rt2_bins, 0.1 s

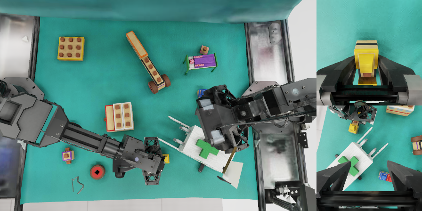R -96 -158 277, -13 41 -90, 95 30 0, 65. L -195 -27 25, 0 0 -100, 100 2 0, 31. Camera -145 -12 826, 18 -5 -98, 0 -100 5

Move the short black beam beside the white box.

0 128 128 128 128 128 128 0 128 129 126 129 128 128 255
